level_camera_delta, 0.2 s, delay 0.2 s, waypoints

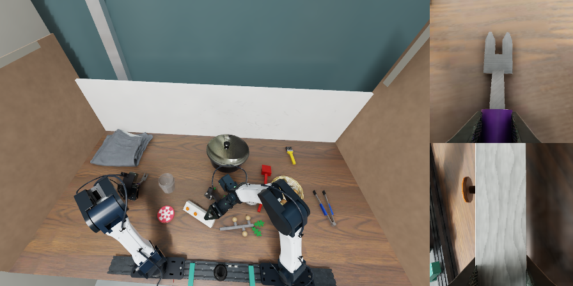R -14 841 288, -73 59 -34, 36 76 55, 26. L -394 858 452, 19 65 74, 97 -2 -24, 20. Camera 882, 2 74 67, 100 -2 0

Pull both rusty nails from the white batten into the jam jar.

R503508497499499501486 L501500500500500500486
